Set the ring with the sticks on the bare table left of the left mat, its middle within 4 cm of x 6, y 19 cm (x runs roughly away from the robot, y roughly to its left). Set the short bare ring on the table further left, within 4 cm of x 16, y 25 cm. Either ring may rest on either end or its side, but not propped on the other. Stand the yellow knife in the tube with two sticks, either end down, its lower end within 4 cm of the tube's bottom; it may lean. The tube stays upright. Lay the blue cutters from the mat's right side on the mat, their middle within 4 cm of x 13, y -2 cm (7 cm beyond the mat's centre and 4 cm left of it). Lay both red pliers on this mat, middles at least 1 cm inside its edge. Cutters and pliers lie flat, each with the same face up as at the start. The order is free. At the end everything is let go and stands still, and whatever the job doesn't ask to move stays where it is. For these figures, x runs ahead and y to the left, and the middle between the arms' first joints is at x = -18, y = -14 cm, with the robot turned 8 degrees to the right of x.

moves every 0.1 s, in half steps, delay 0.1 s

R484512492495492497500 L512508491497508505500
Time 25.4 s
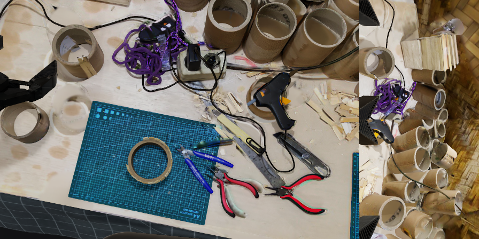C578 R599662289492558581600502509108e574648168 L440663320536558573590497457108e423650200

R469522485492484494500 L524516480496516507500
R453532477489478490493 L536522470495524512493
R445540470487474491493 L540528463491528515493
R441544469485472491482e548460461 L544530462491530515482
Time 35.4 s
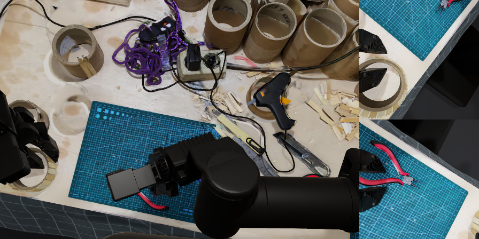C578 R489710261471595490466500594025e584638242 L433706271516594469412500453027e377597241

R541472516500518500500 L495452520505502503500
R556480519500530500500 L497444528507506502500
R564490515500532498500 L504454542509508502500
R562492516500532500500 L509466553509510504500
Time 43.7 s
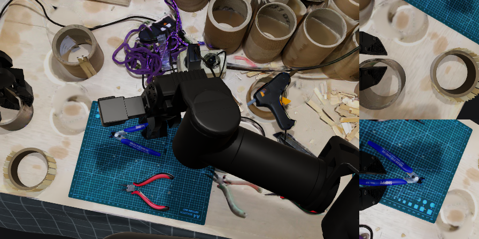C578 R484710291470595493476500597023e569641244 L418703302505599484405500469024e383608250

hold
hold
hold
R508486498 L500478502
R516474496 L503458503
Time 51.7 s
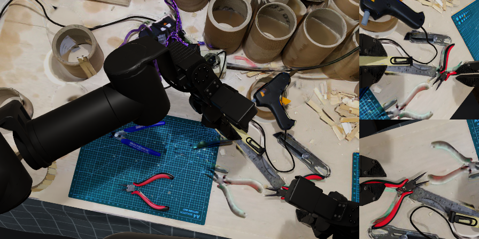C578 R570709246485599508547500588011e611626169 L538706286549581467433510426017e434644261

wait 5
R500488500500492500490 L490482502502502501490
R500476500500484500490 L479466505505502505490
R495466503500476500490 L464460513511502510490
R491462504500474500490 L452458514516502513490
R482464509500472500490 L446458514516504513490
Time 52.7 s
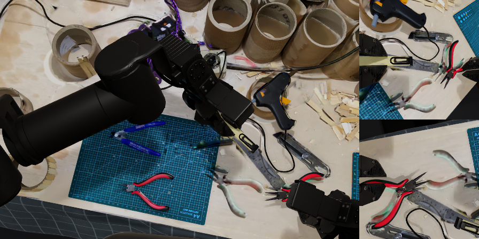C578 R569703246484599506535500594011e615622172 L532700288544585470432510427017e430643262

R472470511500472500490 L447460511514504513490
R464482513502472501490 L444462516516502513490
R458490515502472501490 L446462514516504513490
R460498512500472500490 L444464514516504515490
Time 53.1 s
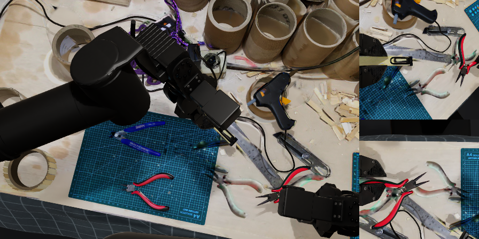C578 R563698248483598503516500599011e618621178 L520692291535591479429511430017e422638263

R460502514500472500490 L444464514516504515490
R458506515500472500490 L444464514514504515490
R456508515502474500490 L444464516514502515490e460456522
R459508517502474500490 L443464518516502513490e458450523
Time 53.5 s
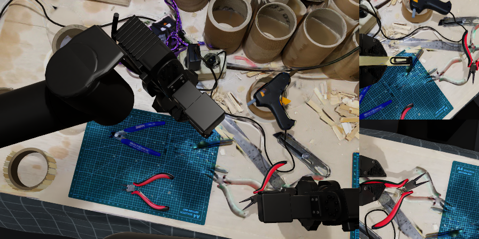C578 R555699250483599499496500600011e617625185 L508685293524596488427510433017e415633266

R458508515500472502490 L441464521518504514490
R459508518500472502490 L442468523516504515490
R461508518500474500490 L444468522514504513490
R462508520500474500490 L441470527516504515490e467448515
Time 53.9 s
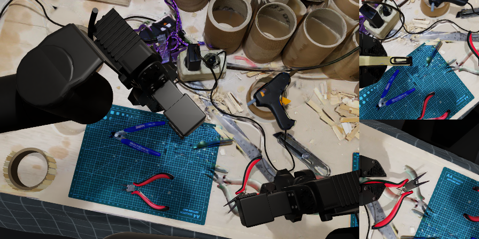C578 R547700253483598496476500597011e614630191 L496678297514599498424509435017e407624268

R460508520500472500490 L444470531516504515490e467442515
R461506524500472500490 L443472535516504515490
R461506524502472500490e489510556 L443474535516504515490
R463508524502474500490e492506560 L443476537514502515490
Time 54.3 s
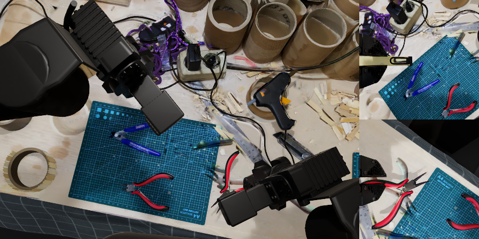C578 R539701256485598492457500590011e610635200 L484672304504600509422508439017e401615270

R465508525500472500490 L446478538514502515490e476456504
R466506527500472500490 L447480542516502515490e476452504
R466506529502472500490 L445480543516504515490
R464508528500472500490 L447482544516504515490
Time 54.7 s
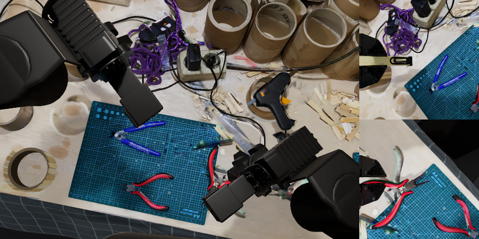C578 R532703261486599490439500580011e607637210 L472668312493598520420506441017e396607270

R466508527500474500490e483496564 L448484546514502515490
R466510527500474500490e485490565 L446486547514502515490
R468510529502472500490 L444486549516502515490
R469512526502474500490 L449488544514502515490
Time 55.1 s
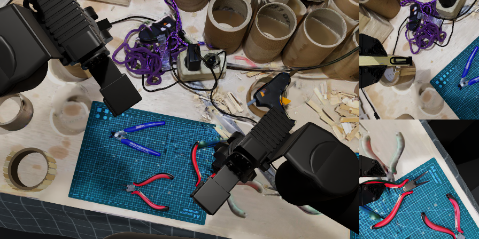C578 R525705266488598487425500566011e603637222 L461664321484594530418504444017e392602268

R474514521500478500490 L456490538512502514490e489476499
R481512515500484500490e488488542 L466494529509502510490e492476500
R486512512500490500490e497484536 L471494526508500508490
R494510510501492498490 L476498520506500507490
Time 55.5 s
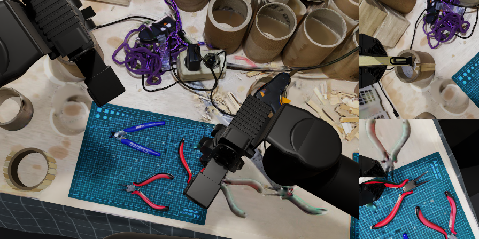C578 R520707269490598485417500555011e600637229 L453663328477590538417502445017e390599267

R493510506500494500490 L480500517505502505490
R493510504500494500490 L483500515505500505490
R497508503 L486500510
R497506503e502488516 L492502508501500504490
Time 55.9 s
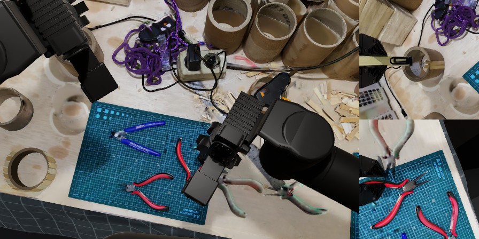C578 R519709270491598485414500552011e599635233 L450662331474587541416501445017e389598266

R499508502e504486516 L492506508
R503508503 L494508508503502503490
R502508500 L494508508
R500508500 L493510504502500501490e499490502
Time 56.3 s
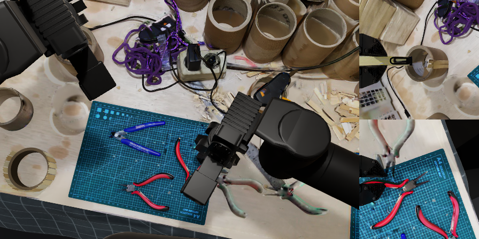C578 R519710270491599485414500551011e599634234 L449663333473586543416500446017e389598266

R500504500500500500516 L494506501e499488502
R500500500500500500516 L496498501
R498500499500500500513e504490509
R498500500500500500505e504490509
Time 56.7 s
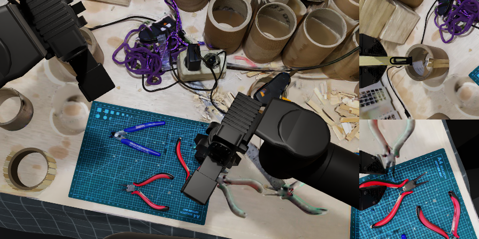C578 R519711270491599485414500552023e599634234 L448664333472586543416500446017e389597266

hold
hold
hold
hold
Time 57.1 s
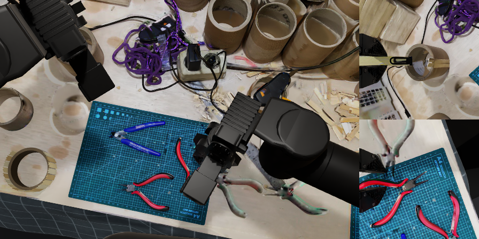C578 R519711270491599485414500552026e599633235 L448664333472586543416500446017e389597266

hold
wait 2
R502484501 L500520498
R505468503 L501540496
R512452507500498502506 L500564490
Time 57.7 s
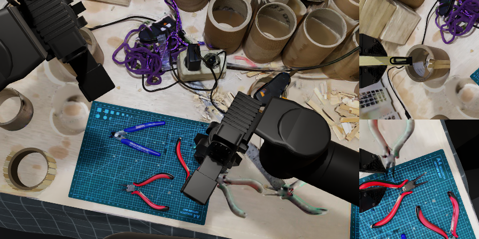C578 R519709270491598485414500552026e600632236 L448666333473585544416501446017e389597266

R521446509500500502506 L500572492
R530448511502500500522 L500576492
R527454510502500500520e531462509 L500568492
R520468507502500500513e526464512 L498548492
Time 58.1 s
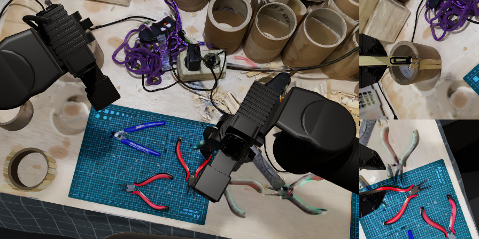C578 R523699271491598484414500552041e604628236 L448679333473585544416501446017e391602267

R522474507502498500515 L499538494
R521476503500498500512 L500534498
R520476505502500500508 L501532496
R514480505 L501526498
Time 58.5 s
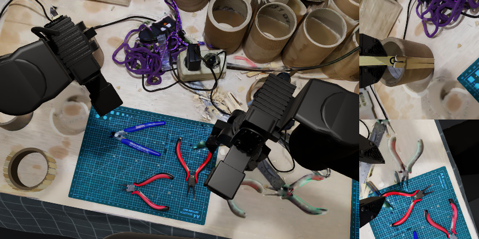C578 R528694272491598485414500551058e609623237 L448686332473585544416501446017e392605267

R511484503e514474507 L501520498
R509486502e515472509 L500514498
R511488503 L500512498
R508490500 L500512498
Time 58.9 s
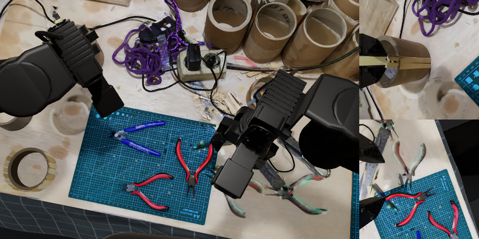C578 R530691273491598485414500552059e611619237 L448689332472586544416501446017e393606267

R508490500 L501512498
R507490502 L501512498
R502494501e508482506 L501506498498500500514
R500496500e506480509 L500502498498500500509
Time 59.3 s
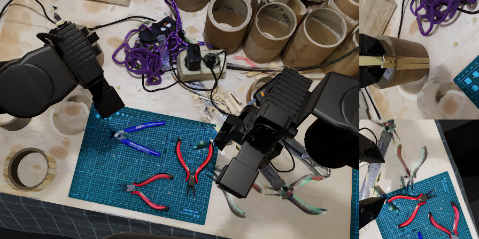C578 R531690273491598485414500552059e612618237 L448691332472586544416501446017e394607267

L501500498500500500507
hold
hold
hold
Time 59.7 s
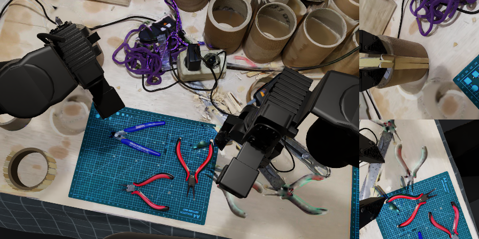C578 R532690273491599485414500551059e613616238 L448691332472586544416501446024e393606267

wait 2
L502484493
L507464488
L511444487
L513436484
L509434479502500500528
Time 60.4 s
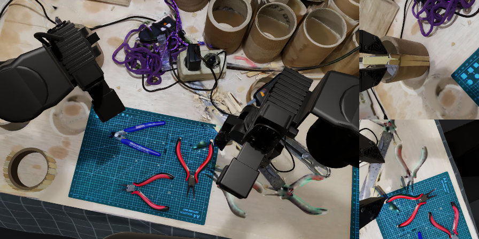C578 R532690273491599485414500551059e613615238 L449684328472586543416500446024e392604267

L507436478502500500528
L504450476501500498527
L500460477501500498514
L499478486500500500507
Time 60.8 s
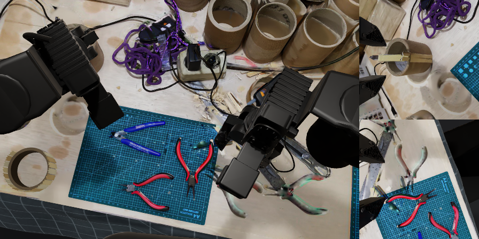C578 R532690273491599485414500551059e613615238 L450673323472586543416500446054e390601265

L500490498
L500496502
hold
hold
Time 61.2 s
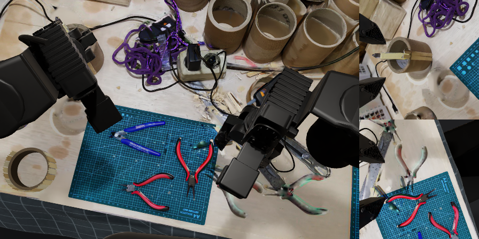C578 R532690273491599485414500551059e613615238 L450671322472586543416500446059e389600264

hold
hold
hold
hold
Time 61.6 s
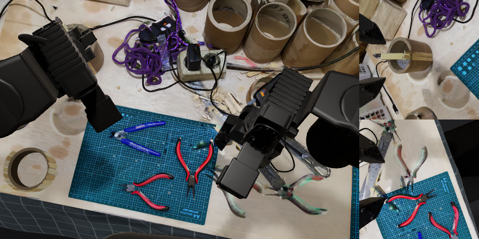C578 R532690273491599485414500551059e613615238 L450671322472586543416500446059e389600264

hold
hold
hold
hold
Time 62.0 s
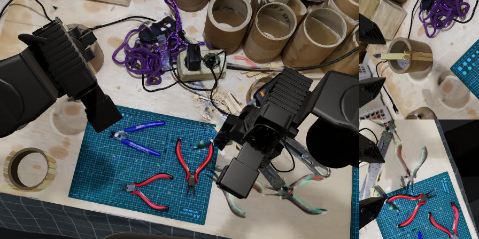C578 R532690273491599485414500551059e613615238 L450671322472586543416500446059e389600264

hold
hold
hold
hold
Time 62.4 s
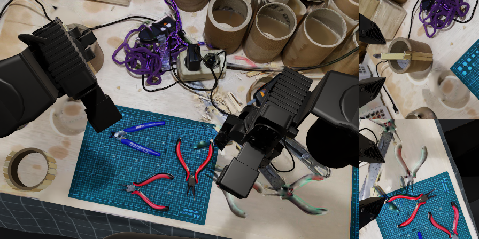C578 R532690273491599485414500551059e613615238 L450671322472586543416500446059e389600264

done
